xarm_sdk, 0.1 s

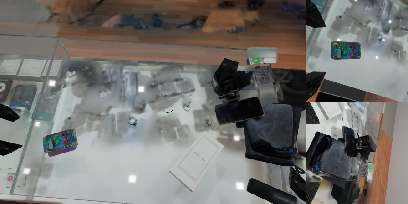R 372 -344 177, 79 18 -58, 25 -97 3, 103. L 411 415 150, 15 -38 -91, -93 -38 0, 85. Camera 164 27 804, 49 3 -87, 7 -100 0
right.set_servo_cartesian([372.2, -344.5, 177.4, 176.7, -54.6, 17.1])
right.set_gripper_position(850)
left.set_servo_cartesian([411.3, 415.2, 150.2, 179.8, -23.9, -67.7])
left.set_gripper_position(701)

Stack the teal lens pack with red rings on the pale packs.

finish()
